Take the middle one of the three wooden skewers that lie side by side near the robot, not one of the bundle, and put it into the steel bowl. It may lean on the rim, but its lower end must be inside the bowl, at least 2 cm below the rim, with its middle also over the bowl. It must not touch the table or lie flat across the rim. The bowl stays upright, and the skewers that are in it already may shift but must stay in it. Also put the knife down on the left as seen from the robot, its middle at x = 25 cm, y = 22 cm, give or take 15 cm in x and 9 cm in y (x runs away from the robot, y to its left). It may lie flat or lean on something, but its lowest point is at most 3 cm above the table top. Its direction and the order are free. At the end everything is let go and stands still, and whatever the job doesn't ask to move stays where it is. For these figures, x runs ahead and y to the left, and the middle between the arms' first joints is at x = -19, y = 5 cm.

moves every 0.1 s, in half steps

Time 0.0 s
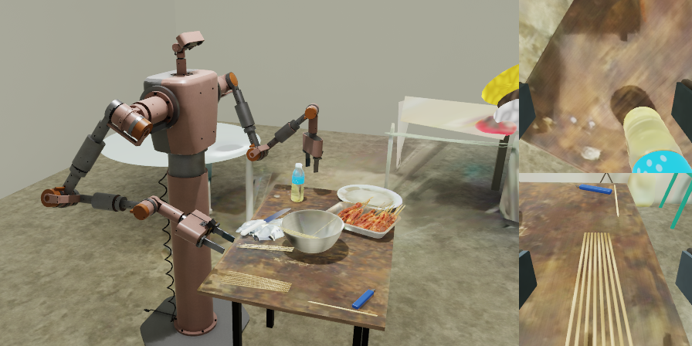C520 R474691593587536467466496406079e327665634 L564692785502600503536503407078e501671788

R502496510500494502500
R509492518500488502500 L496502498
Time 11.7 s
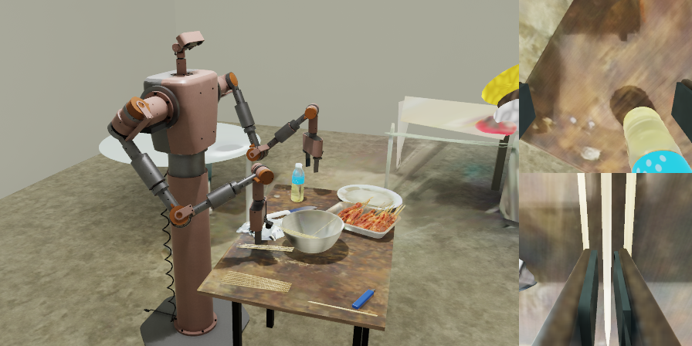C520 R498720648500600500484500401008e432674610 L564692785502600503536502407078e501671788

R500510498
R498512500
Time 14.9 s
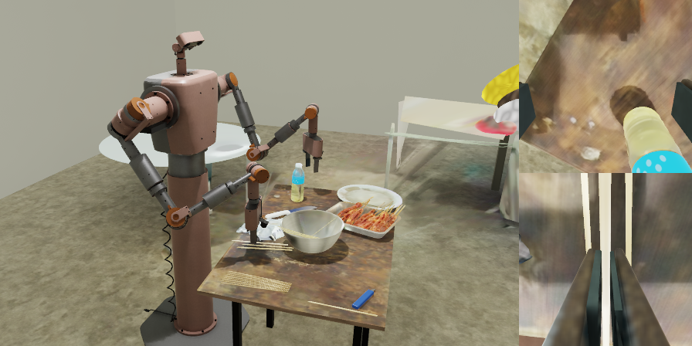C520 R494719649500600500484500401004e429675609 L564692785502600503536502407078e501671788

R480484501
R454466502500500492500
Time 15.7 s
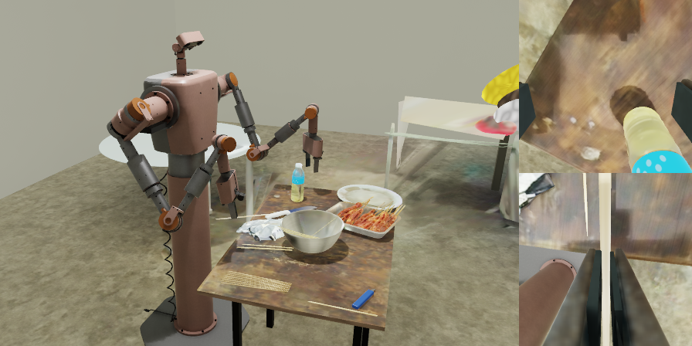C520 R476693649518598496483499401004e425676607 L564692785502600503536502407078e501671788

R589434515500482486500
R609466516500480490500
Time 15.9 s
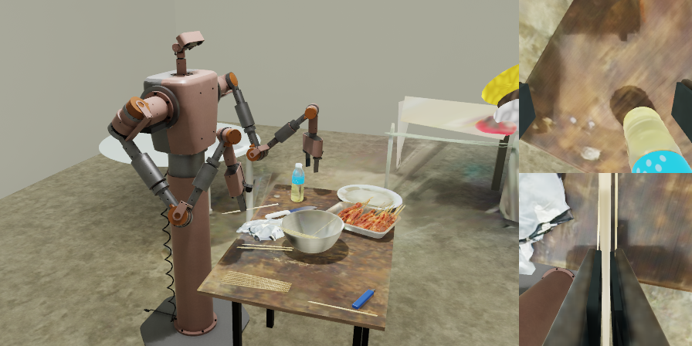C520 R488684651524597498492500400004e435672608 L564692785502600503536502407078e501671788

R617488518500480492500e552470510
R619496518502482494500e548472512
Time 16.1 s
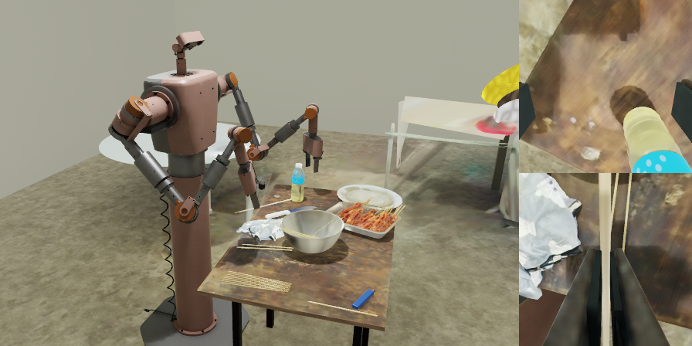C520 R500684653527596500500500400004e440668608 L564692785502600503536502407078e501671788

R617496518502482496500
R617498518500480494500
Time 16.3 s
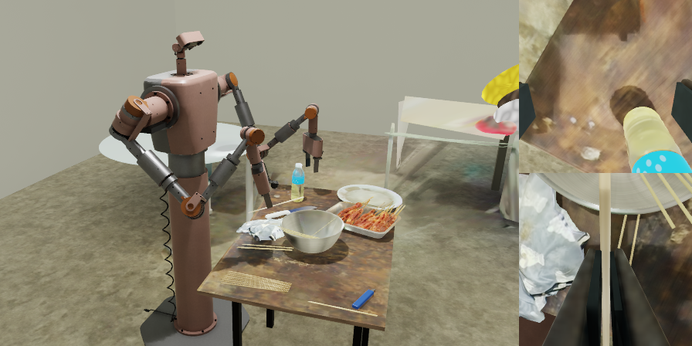C520 R512684655529596503507501400004e445665609 L564692785502600503536502407078e501671788

R617498518500480494500
R617498518502482494500
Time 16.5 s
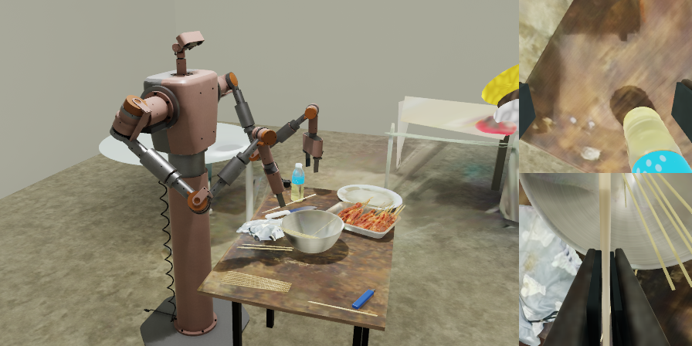C520 R521684656530595505514500401004e449662610 L564692785502600503536502407078e501671788

R617498516502482494500
R617504516500480494500e545462535
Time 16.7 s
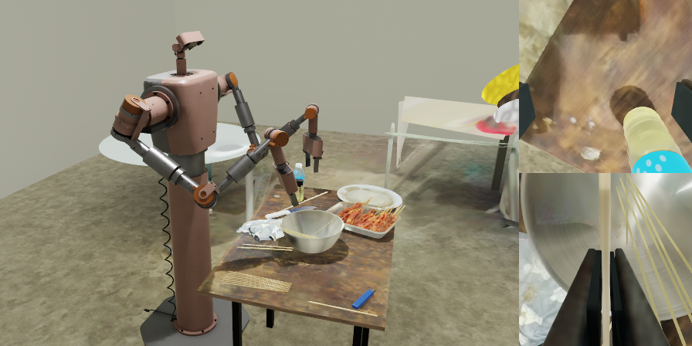C520 R534683658532594507521501402004e454657611 L564692785502600503536502407078e501671788

R613510518500478496500e543464541
R581540515504488490500
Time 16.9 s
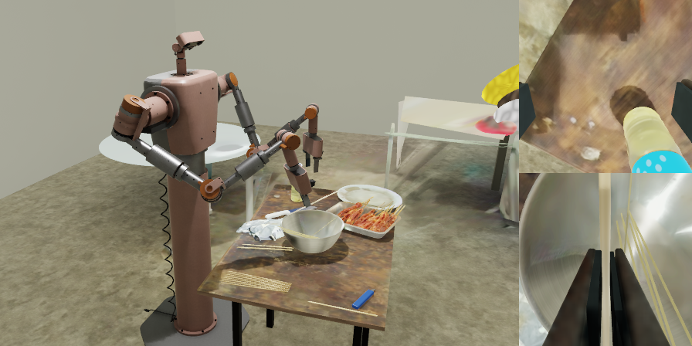C520 R548685660535593511530499405004e458654616 L564692785502600503536502407078e501671788

R550566508507496482500
R518582503507498482500
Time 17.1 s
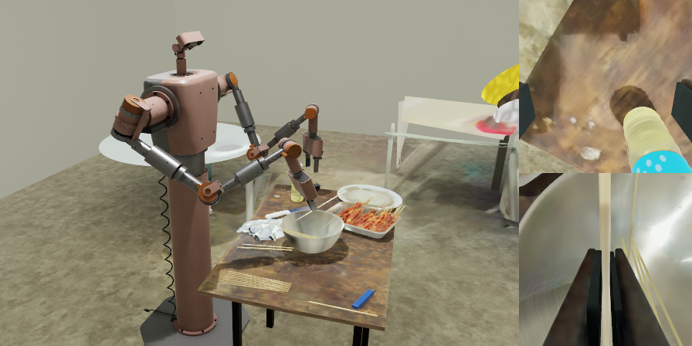C520 R553692661542590514532500405004e455658616 L564692785502600503536502407078e501671788

R500590498505500482500
R496572498504500486500
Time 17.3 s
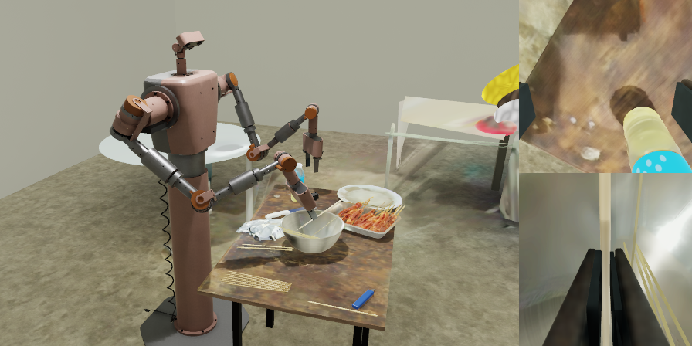C520 R553701661547587515532500405004e449663615 L564692785502600503536502407078e501671788

R494556498502500494500
R496540498
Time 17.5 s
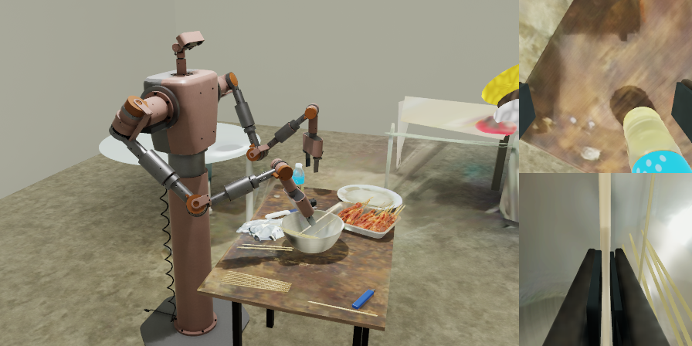C520 R552706661548586516532500405004e445666615 L564692785502600503536502407078e501671788

R498532498
R498518500
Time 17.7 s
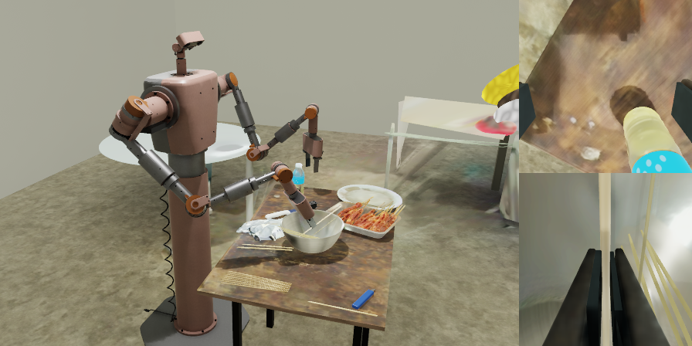C520 R553707661549586516532500405004e445667615 L564692785502600503536502407078e501671788

R498506500
hold
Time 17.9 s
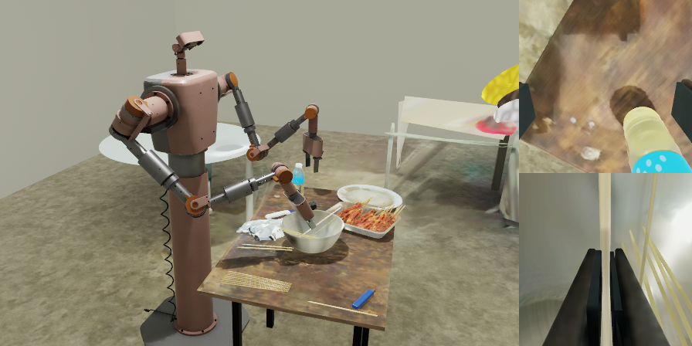C520 R552709661549586516532500405004e445667615 L564692785502600503536502407078e501671788

hold
R500500500500500500514
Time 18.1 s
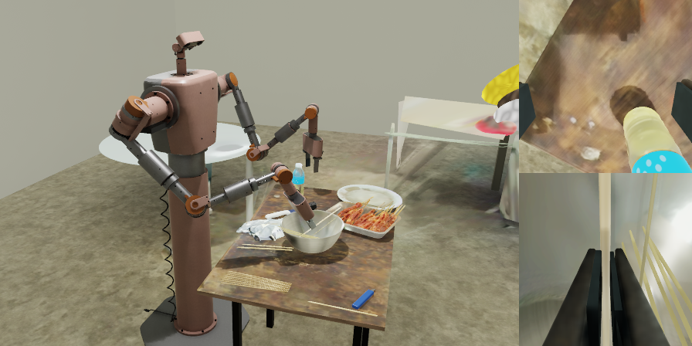C520 R552709661549586516532500405004e445667615 L564692785502600503536502407078e501671788

R500500500500500500512
hold
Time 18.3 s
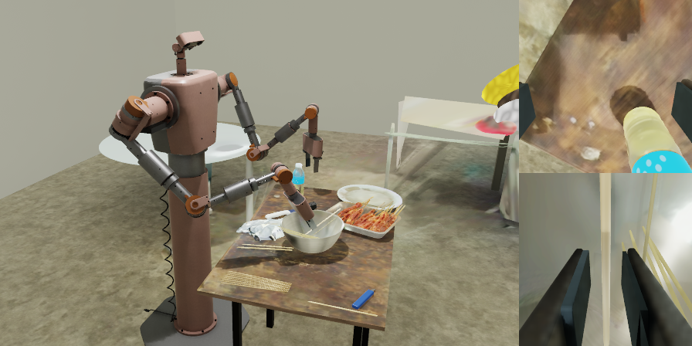C520 R552709661549586516532500405017e445667615 L564692785502600503536502407078e501671788

hold
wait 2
R498490500
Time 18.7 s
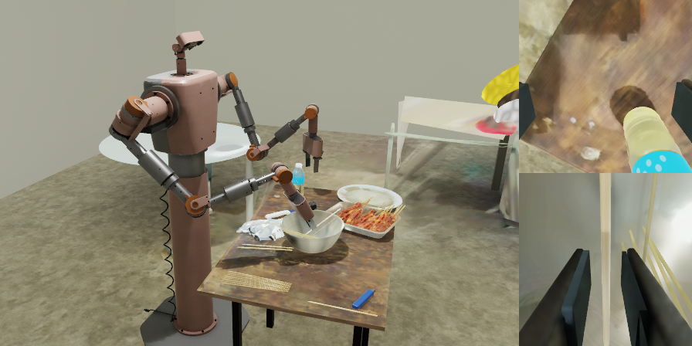C520 R552709661548586516532500405017e445667615 L564692785502600503536502407078e501671788

R494480498
R490456496
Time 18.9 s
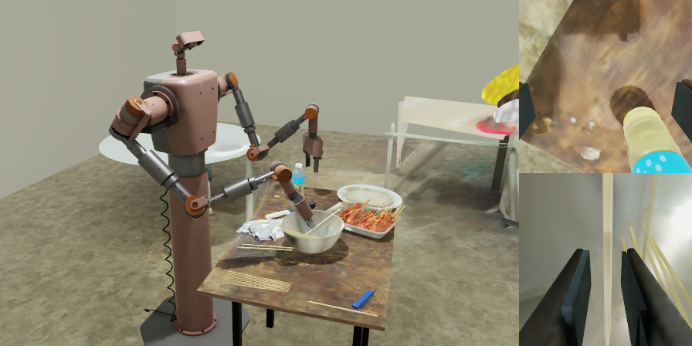C520 R551707661548586516532500405017e445667614 L564692785502600503536502407078e501671788

R486436494
R486412494502500498518
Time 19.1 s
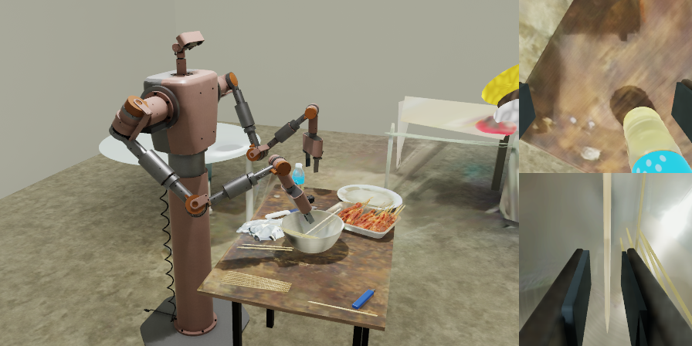C520 R549699660548586516532500405023e446665613 L564692785502600503536502407078e501671788

R486402494500500498518
R490404494500500498517
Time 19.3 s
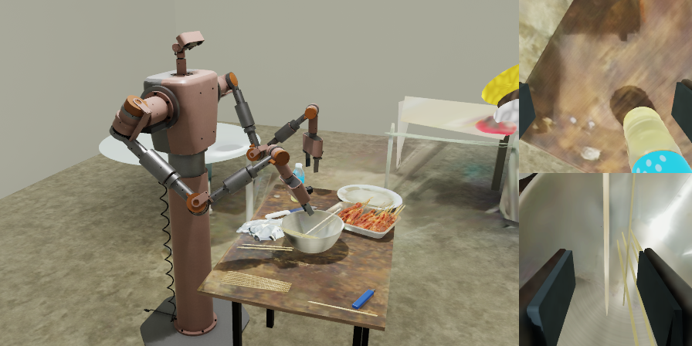C520 R548692660548586516532500405034e448664612 L564692785502600503536502407078e501671788

R492420494500500500512
R494446496500500500507
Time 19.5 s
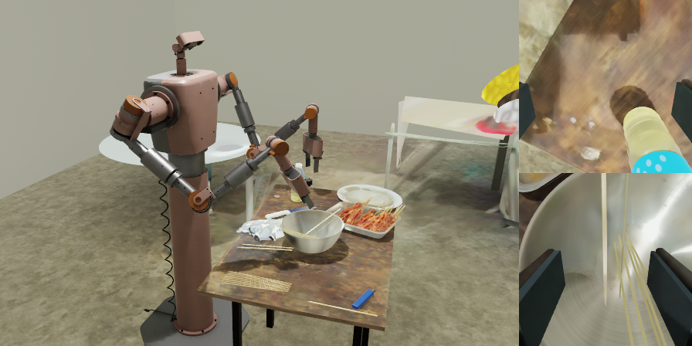C520 R547682659548586516532500405048e451661611 L564692785502600503536502407078e501671788

R498466500
R498484500
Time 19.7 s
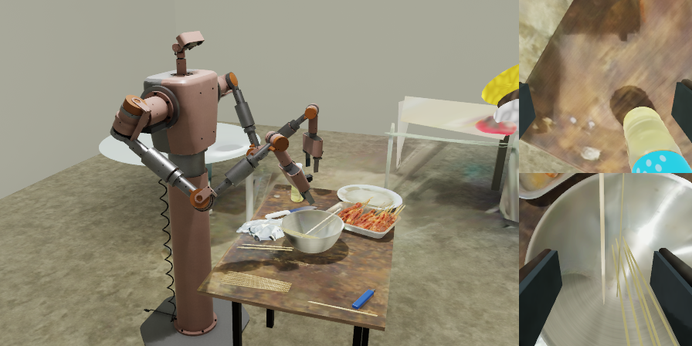C520 R547679658548586516532500405050e452659611 L564692785502600503536502407078e501671788

R500494500e498504508
Re498506508
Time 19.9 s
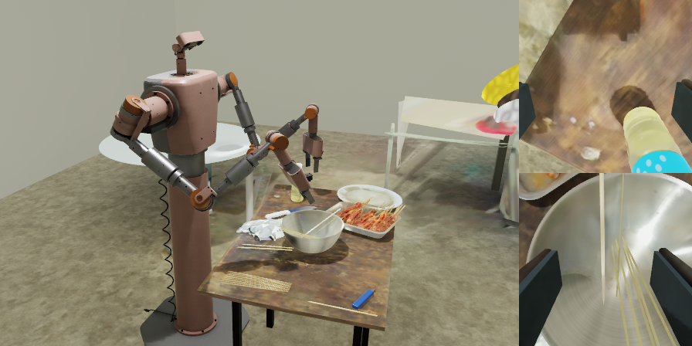C520 R547678658549586516532499405050e452659611 L564692785502600503536502407078e501671788

hold
hold
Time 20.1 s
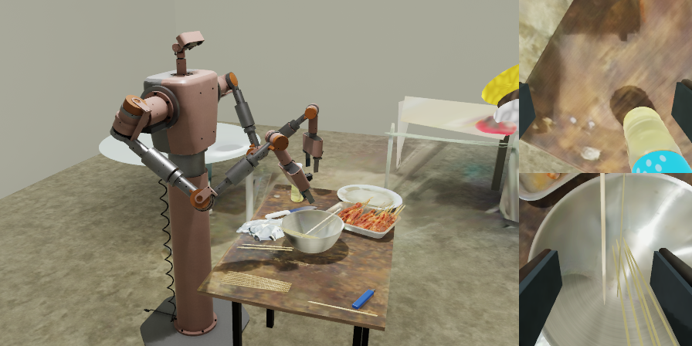C520 R547678658549586516532500405050e452659611 L564692785502600503536502407078e501671788

hold
hold
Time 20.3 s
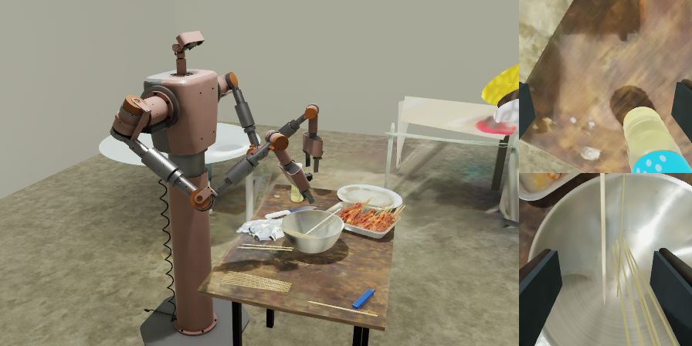C520 R547678658549586516532500405050e452659611 L564692785502600503536502407078e501671788

hold
hold
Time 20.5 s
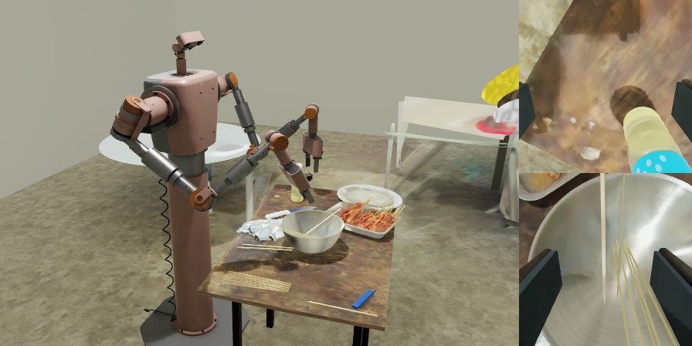C520 R547678658549586516532500405050e452659611 L564692785502600503536502407078e501671788

hold
hold
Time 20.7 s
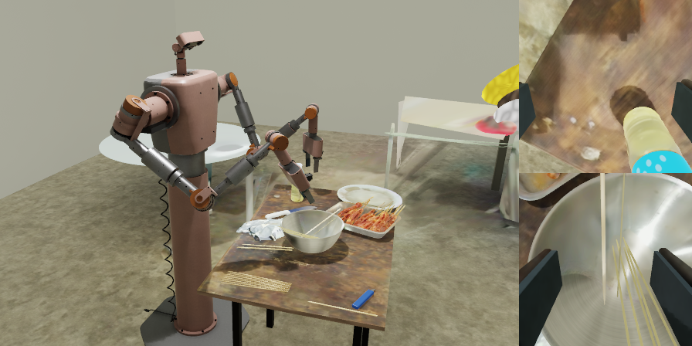C520 R547678658549586516532500405050e452659611 L564692785502600503536502407078e501671788

hold
hold
